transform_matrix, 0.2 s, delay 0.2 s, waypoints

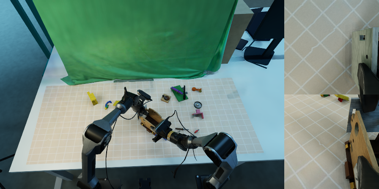R 300 -22 72, 59 65 -48, 74 -68 0, 6. L 401 48 88, 20 -20 -96, -68 -74 1, 6. Camera -112 33 1027, 56 0 -83, -2 -100 -2
right matrix: 0.327 0.736 0.592 0.300 0.355 -0.677 0.645 -0.022 0.876 -0.001 -0.483 0.072; gripper: 0.006
left matrix: 0.710 -0.675 0.200 0.401 -0.646 -0.738 -0.196 0.048 0.280 0.010 -0.960 0.088; gripper: 0.006

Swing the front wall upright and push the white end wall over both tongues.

right matrix: 0.335 0.740 0.583 0.300 0.365 -0.672 0.644 -0.022 0.869 -0.003 -0.495 0.068; gripper: 0.000
left matrix: 0.712 -0.671 0.205 0.400 -0.644 -0.741 -0.190 0.049 0.280 0.003 -0.960 0.081; gripper: 0.000
